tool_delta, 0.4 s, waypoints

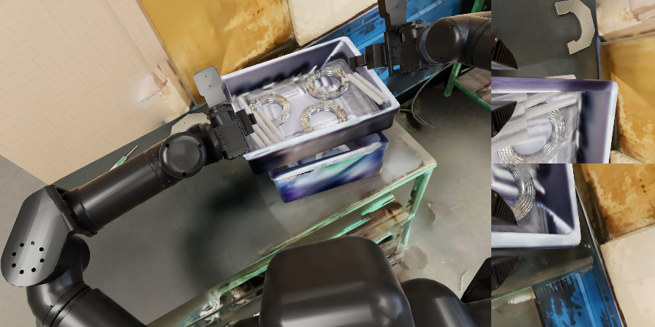R 140 673 709, -35 68 65, 94 25 25, 33. L -185 626 523, -13 74 66, 96 -6 26, 35. Camera 875, -21 82 53, 97 25 0

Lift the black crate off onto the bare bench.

R500502500499500500467 L500499499499500500465
